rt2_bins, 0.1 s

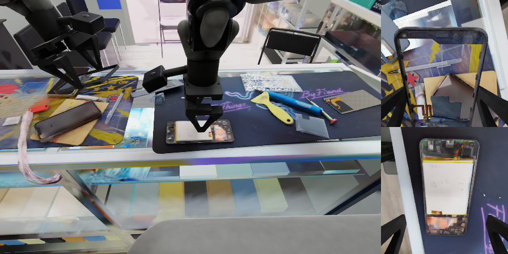R 375 35 70, 0 2 -100, 100 4 0, 88. L 454 289 121, -10 -33 -94, -96 27 1, 75. Base. Camera 65 62 356, 68 -1 -73, -2 -100 0

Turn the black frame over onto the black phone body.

0 128 128 128 128 128 128 0 128 128 128 128 128 128 59 128 128 128
